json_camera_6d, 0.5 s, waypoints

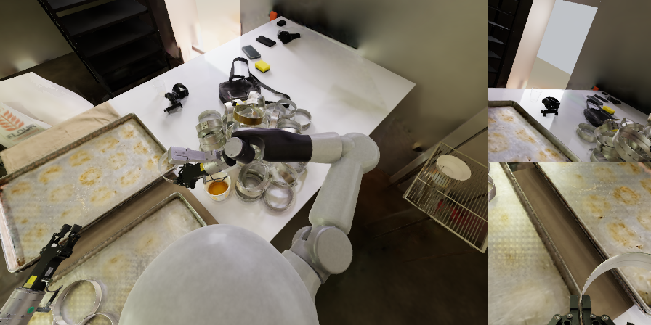R -224 62 671, -85 36 39, -20 -90 39, 4. L -469 183 536, 14 -80 58, 92 -11 -37, 38. Camera 807, 0 -52 -85
{"right": {"position": [-0.224, 0.062, 0.671], "rotation": [-0.493, -0.255, -0.832, -0.200, -0.897, 0.393], "gripper": 0.004}, "left": {"position": [-0.469, 0.183, 0.536], "rotation": [-0.365, -0.585, -0.724, 0.921, -0.114, -0.373], "gripper": 0.038}}

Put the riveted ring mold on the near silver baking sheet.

{"right": {"position": [-0.224, 0.062, 0.671], "rotation": [-0.494, -0.254, -0.832, -0.199, -0.898, 0.392], "gripper": 0.000}, "left": {"position": [-0.331, 0.047, 0.595], "rotation": [-0.061, -0.784, -0.617, 0.924, 0.189, -0.331], "gripper": 0.037}}
